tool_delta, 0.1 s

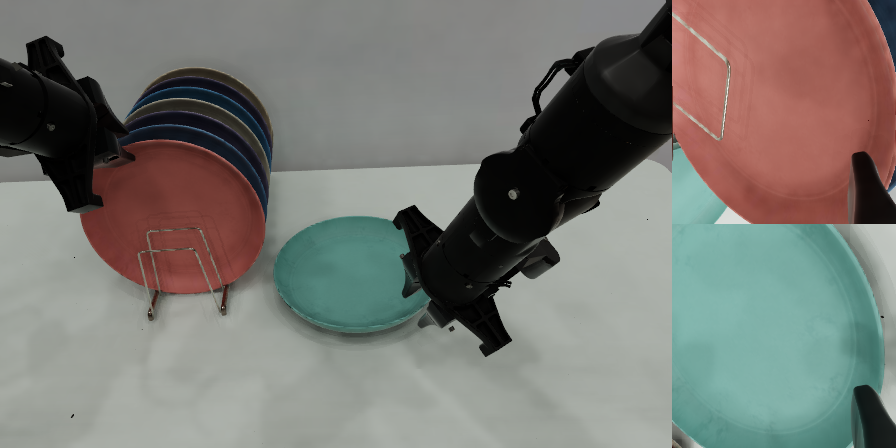R 70 367 348, -25 89 37, 49 45 -75, 24. L -221 214 422, 12 65 75, -26 -71 66, 23. Camera 422, -3 60 80, 100 4 0

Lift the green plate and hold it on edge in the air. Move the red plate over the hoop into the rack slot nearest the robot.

R500500518501501500499 L505504514498499497499
